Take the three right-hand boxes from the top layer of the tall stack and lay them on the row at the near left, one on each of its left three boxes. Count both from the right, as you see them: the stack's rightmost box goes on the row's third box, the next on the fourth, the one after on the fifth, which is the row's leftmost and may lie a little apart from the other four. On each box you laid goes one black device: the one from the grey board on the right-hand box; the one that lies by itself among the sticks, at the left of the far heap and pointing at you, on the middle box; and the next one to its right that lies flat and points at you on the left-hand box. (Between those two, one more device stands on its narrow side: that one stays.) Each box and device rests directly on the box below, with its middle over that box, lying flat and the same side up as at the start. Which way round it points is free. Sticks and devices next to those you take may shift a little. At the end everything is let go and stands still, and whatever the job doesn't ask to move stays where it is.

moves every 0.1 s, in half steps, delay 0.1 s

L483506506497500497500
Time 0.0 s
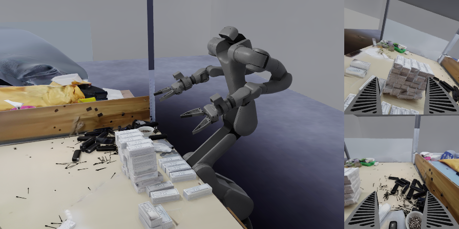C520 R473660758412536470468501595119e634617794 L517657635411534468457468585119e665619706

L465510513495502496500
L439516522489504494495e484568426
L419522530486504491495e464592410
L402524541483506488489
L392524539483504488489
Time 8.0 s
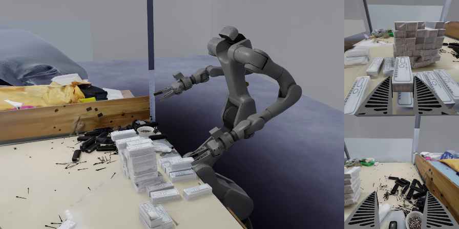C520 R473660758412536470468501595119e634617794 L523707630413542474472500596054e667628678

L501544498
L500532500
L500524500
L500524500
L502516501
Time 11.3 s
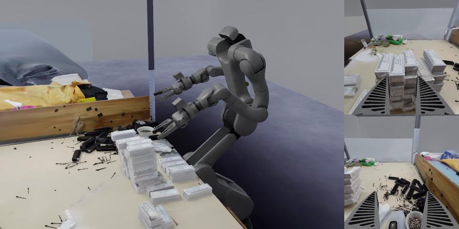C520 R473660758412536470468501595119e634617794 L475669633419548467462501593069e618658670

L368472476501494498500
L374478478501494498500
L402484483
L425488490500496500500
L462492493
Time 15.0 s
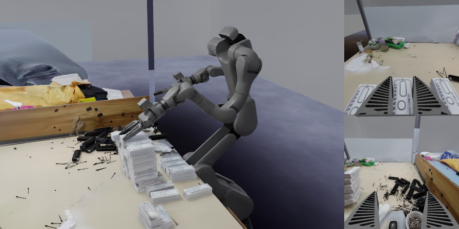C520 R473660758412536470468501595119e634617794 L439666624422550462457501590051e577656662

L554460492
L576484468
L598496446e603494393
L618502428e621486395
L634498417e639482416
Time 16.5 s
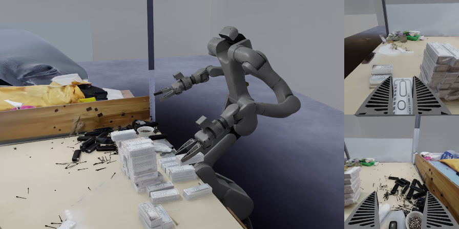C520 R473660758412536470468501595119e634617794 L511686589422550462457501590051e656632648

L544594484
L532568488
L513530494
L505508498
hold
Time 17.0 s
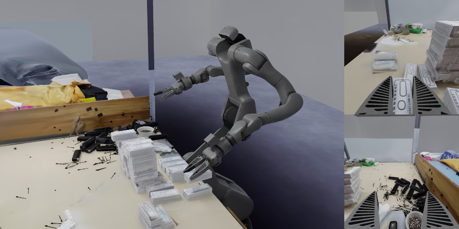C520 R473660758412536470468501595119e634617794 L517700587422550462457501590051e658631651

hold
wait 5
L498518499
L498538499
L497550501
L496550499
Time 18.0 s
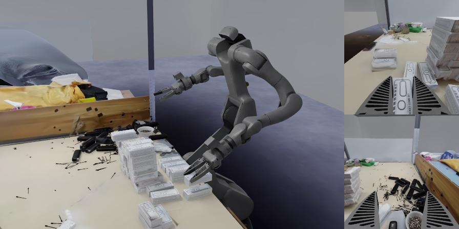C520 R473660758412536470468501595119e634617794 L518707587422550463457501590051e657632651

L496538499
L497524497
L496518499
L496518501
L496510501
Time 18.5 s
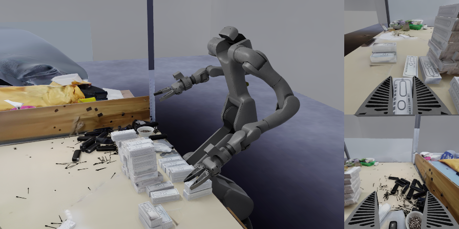C520 R473660758412536470468501595119e634617794 L518714587422550462457501590051e655634651

hold
hold
hold
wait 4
L500500500500500500520
L500500500500500500520
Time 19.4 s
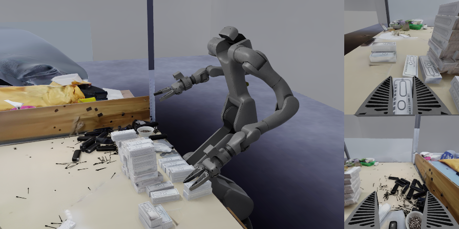C520 R473660758412536470468501595119e634617794 L517715587422550462457501590054e654635651

L500500500500500500513
L500498500
L508478503
L514456507
L517446519
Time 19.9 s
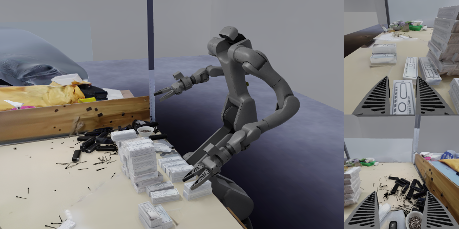C520 R473660758412536470468501595119e634617794 L518711587422549462457501590069e656634652

L516442525
L497448544
L480458561500502500500
L458456580
L450452590499502502500
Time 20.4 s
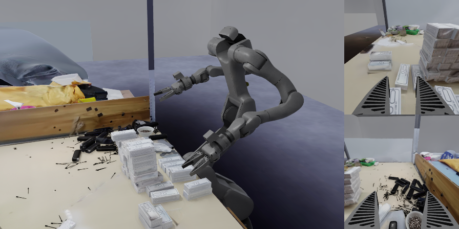C520 R473660758412536470468501595119e634617794 L516698597421549463458501591069e660631654

L442444594
L441442593499502504500
L437440592
L437442592e451552518
L432442588497500503500e437560520
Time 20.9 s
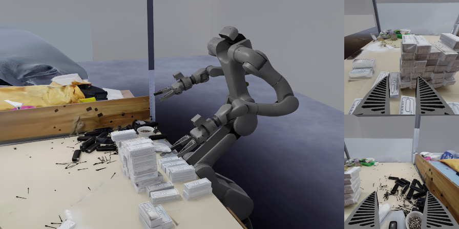C520 R473660758412536470468501595119e634617794 L501686622420548465460500592069e653638657

L426442586498500506500
L421448582498502506500
L416450578
L409458573496500505500
L404464570
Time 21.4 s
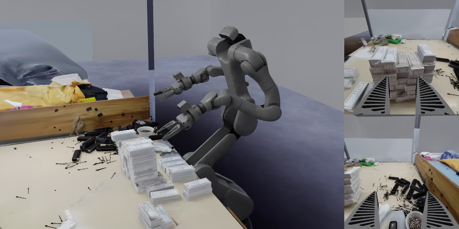C520 R473660758412536470468501595119e634617794 L482675646418545466462500592069e633652662

L405474561499500504500
L404478554
L424486540499500504500
L442488530
L472494513
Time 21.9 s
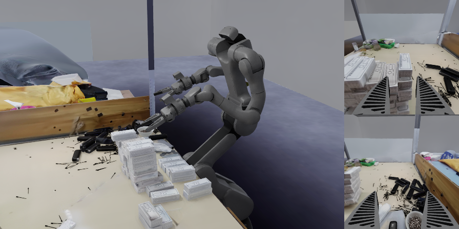C520 R473660758412536470468501595119e634617794 L461671662416543466463500593069e608660667

L489496500
L499500496
hold
L501500496
L501500496
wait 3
L488510493
L473520486
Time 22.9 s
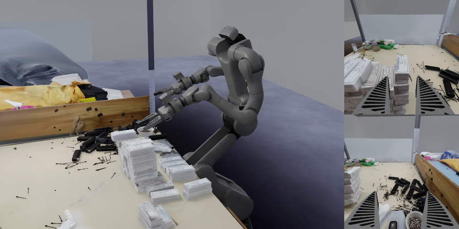C520 R473660758412536470468501595119e634617794 L458670662416542465462500592069e604660668

L457528484
L449532483500502500500
L452522487
L459512489
L466504494
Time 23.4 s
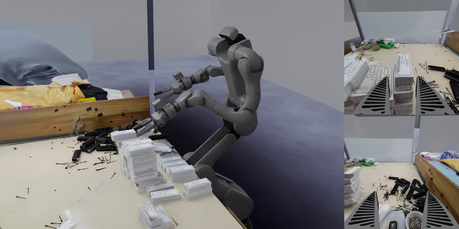C520 R473660758412536470468501595119e634617794 L449677657417543465462501592069e598660665

L470500494
L479498499
L489498502
L496500505500502500495
L496500505500502500495
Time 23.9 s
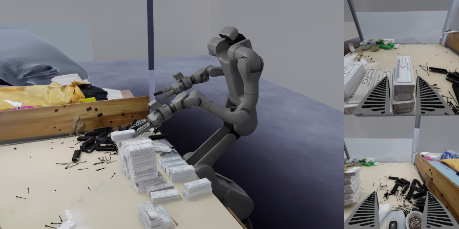C520 R473660758412536470468501595119e634617794 L444677655417542465462501592068e594659664

L498502506500502500489
L498502506502502501489
L499502504502500501489
L502502501500500500489
L502502501500500500489
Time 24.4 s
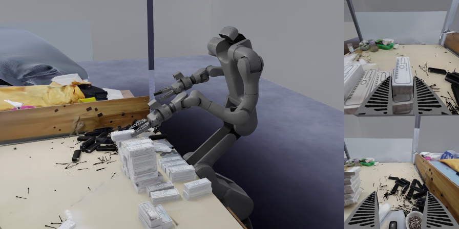C520 R473660758412536470468501595119e634617794 L443677656416542466462501593053e593659664

L502502501500500500495
L502502501500500500495
L502502501500500500495
L513484505501500498505
L524464511
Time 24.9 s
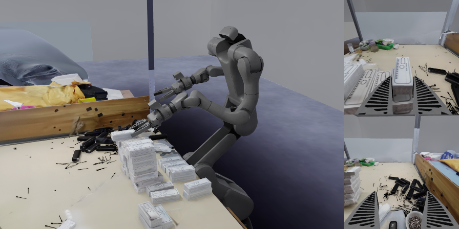C520 R473660758412536470468501595119e634617794 L444677656416542466462501593053e594659664

L538454514
L551460517
L577478517
L596494518
L615504518
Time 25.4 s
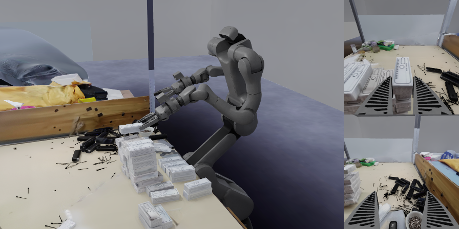C520 R473660758412536470468501595119e634617794 L457668660416542466463500593053e603660667

L625504518498500499500
L630504517
L632504518e650450497
L627514512500502500500e653432490
L621528512
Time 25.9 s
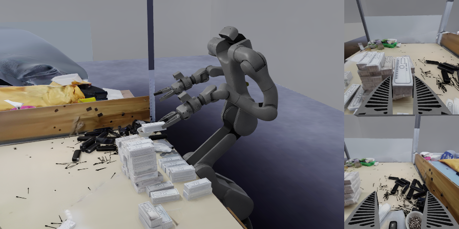C520 R473660758412536470468501595119e634617794 L487669664416542466463501593053e634652666

L606550494
L590564480
L574588465
L564602457
L553602453
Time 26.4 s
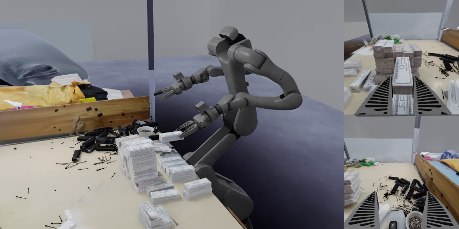C520 R473660758412536470468501595119e634617794 L509683658416542466463501593053e659633658

L547596453501504498500
L535572462
L527554472e507492505
L512526485e505500510
L504508495
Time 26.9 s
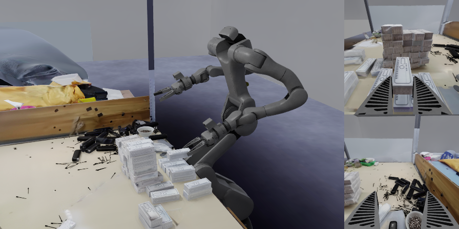C520 R473660758412536470468501595119e634617794 L518702649416543468465501594053e663626654

L498496499
L498496499
L498496499
L498496499
L498496499
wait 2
L498518499
L498538499
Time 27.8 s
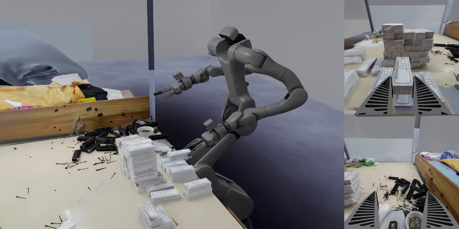C520 R473660758412536470468501595119e634617794 L518703648415543468465501594053e663627655

L496552501499498502500
L494552498
L495540496
L494526498
L496520501
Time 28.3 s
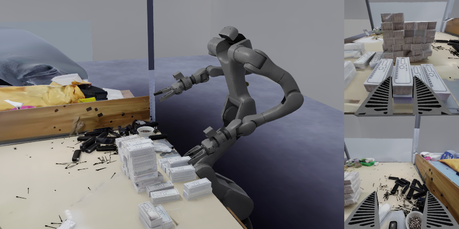C520 R473660758412536470468501595119e634617794 L518714648416542467464501593053e660632657

L496520499
L496512499
L496504501
hold
hold
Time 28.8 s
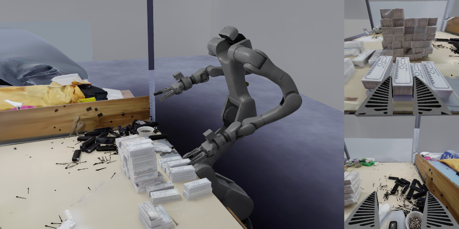C520 R473660758412536470468501595119e634617794 L518717648415542467464501593053e658634658

hold
L498498499500500500517
L500498500500500500517
L500498500500500500512
hold
R490510498500502500500 L508478503
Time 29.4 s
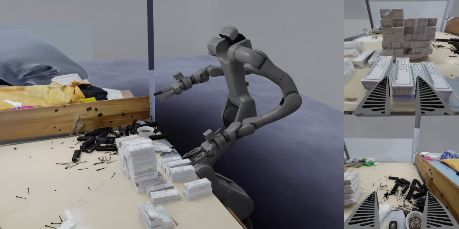C520 R473660758412536470468501595119e633618794 L518717648415542467464501593068e659633657

R480520497500504500500 L515458505
R464536493501508498495e469554497 L533438502
R454544492501510498495e458566491 L546424497
R441552487500510500489 L553434483501496496500
R433560486500512500489 L556448469504492495500e544428501
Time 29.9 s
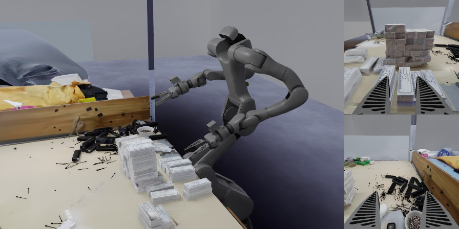C520 R466668757411538475473501596111e627627791 L523702647415541466464501593068e665624656

R429562485500514500489 L558460440504490495500
R427562484500516500491 L557468419504490495500
R426562486500516500489 L552478404504492495500
R426562486500514500490 L546484397503494497500
R425560483500514500489 L543488392503494497500
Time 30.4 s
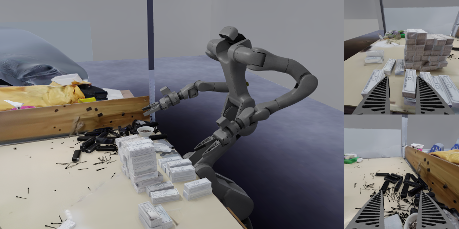C520 R450686754409539487486501599088e612643781 L535692626419544460456501590068e674607653

R426558482499514502490e425546466 L543494388502492494500e514460503
R426556482499514502489e423542472 L543496388502492494500e511470506
R427558480498514499490 L546498385504490495500
R425558479498514499489 L545498382504490495500
R425556477497514501491 L544498384504490495500
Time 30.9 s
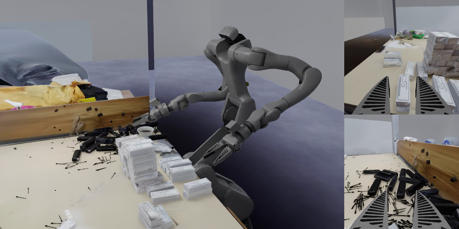C520 R433703752409541499499500600065e595653772 L544688596423546455450500586068e676597651

R433548484499512502489e423522478 L542498385502490494500
R440542491500512500493e428520489 L541496383501492496500
R451530489500508500494 L537494388503492497500e494504487
R462518486499506502500 L535494392503492497500e492508487
R480506491 L526496418503492499500
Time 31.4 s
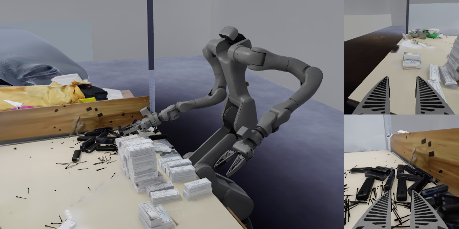C520 R420715749409541508508500600049e579657766 L554685566428549450443501582068e675595647

R491500495e487506512 L521498437501494498500
R496496499e494506517 L509500469
R494496500 L503504491
R497496497 L502504501
R498496495 L502504501
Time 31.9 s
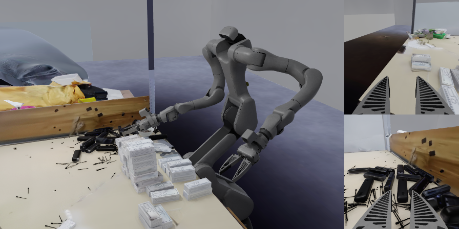C520 R418716749409541509509500600048e576658767 L557684556430549448441501580068e673595645

R499498497
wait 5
R495516502
R490534505
R484546509
R478550513
R477536511
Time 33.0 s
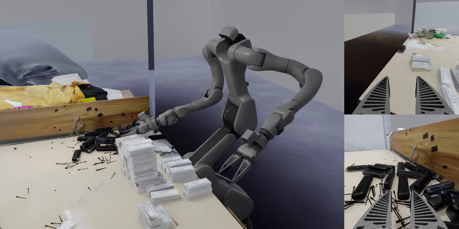C520 R416724749409541508509501600048e572658766 L557684556430550448440501580068e673595645

R478522509e472504507
R478512507e476504508
R480508503
R485504501
R492502499
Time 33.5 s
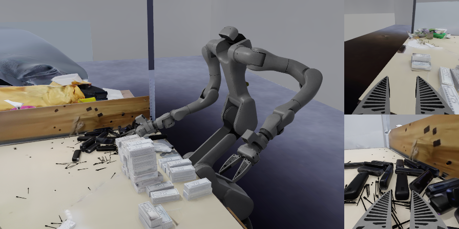C520 R412728750409541508509501600048e566659767 L557684556430550448440501580068e673595645

R496500501498498499495
R497500501498498499495
R501502504500500500489
R502506507501500498489
R502504507501500498489
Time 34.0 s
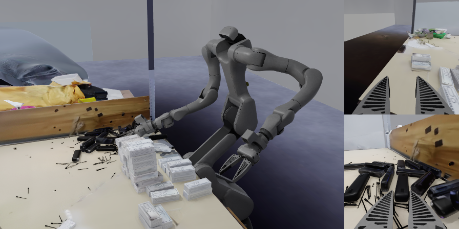C520 R411727749409541507508502600038e565659767 L557684556430550448440501580068e673595645

R502504507501500498495
R503504503500500500495
R503504503500500500495
R503504503500500500505
R501504503
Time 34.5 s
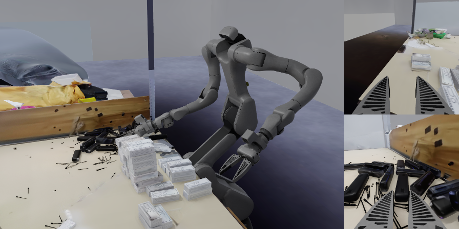C520 R410727749409541507508502600038e566659767 L557684556430550448440501580068e673595645

R501504503
R506488494
R509472486
R512444483
R517426483
R528430481502496501500
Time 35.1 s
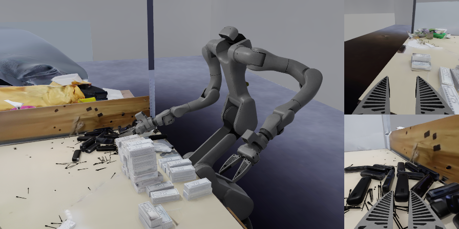C520 R413719748409541507509502600038e571659768 L557684556430550448440501580068e673595645

R537442473502492501500
R562460459502484501500
R581472447502478501500
R600482436502472501500
R610482431502470501500
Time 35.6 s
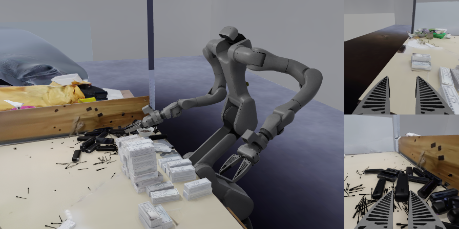C520 R426709739409541496497502600038e583657774 L557684556430550448440501580068e673595645

R615482429502470501500
R615482429501470498500
R614480431500468500500
R615480429502468501500
R614478427502468501500
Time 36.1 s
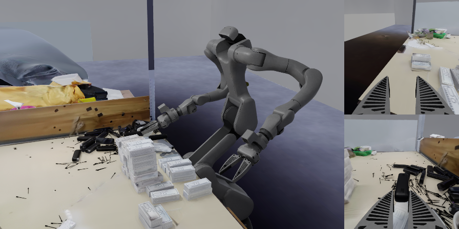C520 R454705721413541472471502596038e600651788 L557684556430550448440501580068e673595645

R612476426500468500500
R607478422499468502500
R604478414499470502500
R596478405499468502500
R587480400499468502500
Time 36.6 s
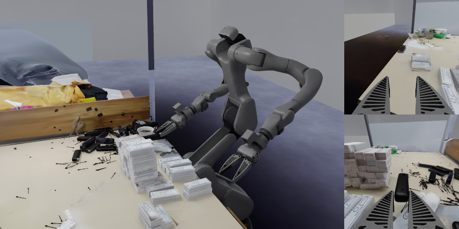C520 R483699698425541448444502582038e607645800 L557684556430550448440501580068e673595645

R577486394501466503500e487508500
R563484385501466503500
R549486377499468502500
R539488374499470504500
R535488374499470504500
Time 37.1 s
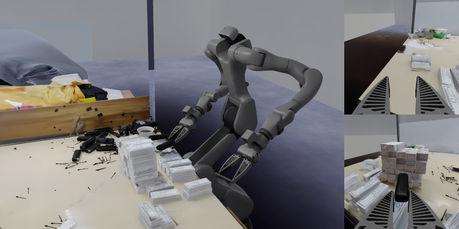C520 R501699672442542430424503565038e603648799 L557684556430550448440501580068e673595645

R536490373499470504500
R541492375499470504500
R547494377499468504500
R554496381501466504500
R559496385501464504500
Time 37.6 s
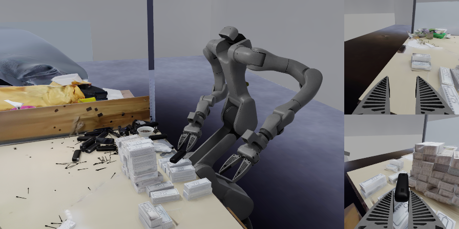C520 R515700642464542417409503542038e590655787 L557684556430550448440501580068e673595645

R564498394499464504500
R567500403499464504500
R556496422497472503500
R540492438497480503500e472502460
R522490463497488503500
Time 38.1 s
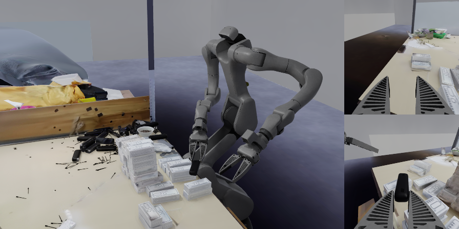C520 R532703621487542410401503515038e578659777 L557684556430550448440501580068e673595645

R506488483497496503500
R498490493
R500492494
R500492494
R500492494
R499494496
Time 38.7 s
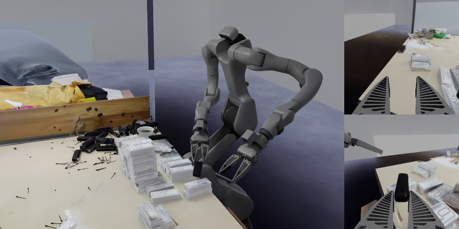C520 R534702618490541409401503512038e576659774 L557684556430550448440501580068e673595645

R499496497
hold
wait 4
R499508480
R495516460
R493522442
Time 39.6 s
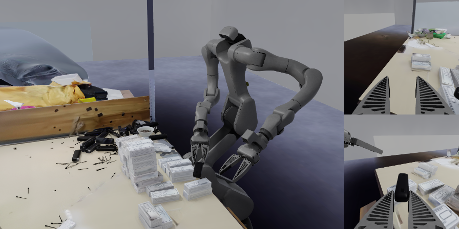C520 R534703615490541409401502512038e576659772 L557684556430550448440501580068e673595645

R492524433
R496522452
R498518471
R500520487
R502520494
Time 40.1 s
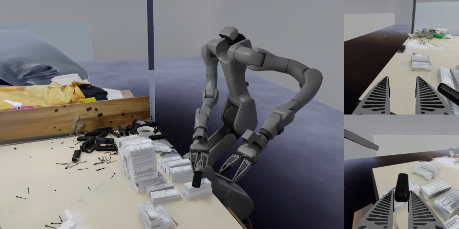C520 R532709604490541409401501512038e572657761 L557684556430550448440501580068e673595645

R503512497
R503504499
hold
hold
hold
hold
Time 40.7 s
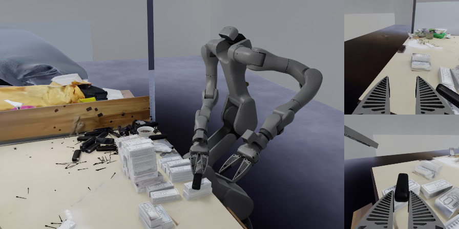C520 R532711604490541409401501512038e572657760 L557684556430550448440501580068e673595645

hold
hold
hold
R500500500500500500526
R500500500500500500526
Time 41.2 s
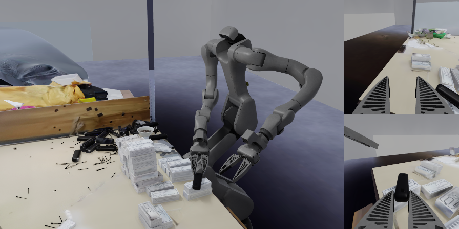C520 R532711604490541409401502512042e572657760 L557684556430550448440501580068e673595645

R500500500500500500516
hold
R501474509
R503450520
R502446537502502501500
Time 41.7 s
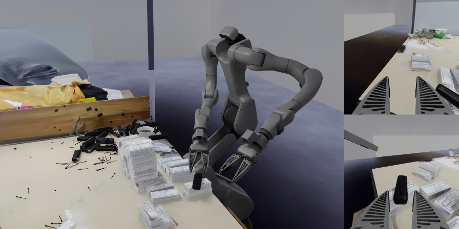C520 R532705605490540409401502512062e573657763 L557684556430550448440501580068e673595645

R494454547
R469474567507510498500
R443490586510518497500
R430500604511524498500
R423502617513526498500
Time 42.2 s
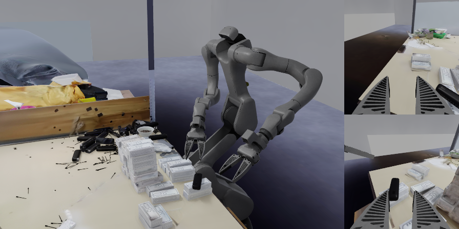C520 R524696619483543411402502520062e576658771 L557684556430550448440501580068e673595645

R427504625513528498500
R432504628511528498500
R441508634510526495500
R444510637510524497500
R454510639508522496500
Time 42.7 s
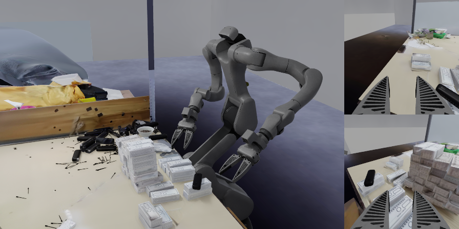C520 R506695649464550421409501542062e585657784 L557684556430550448440501580068e673595645

R462510639508520495500
R463514636508522495500
R458516632506524494500
R441520621506526494500
R425520611506528494500
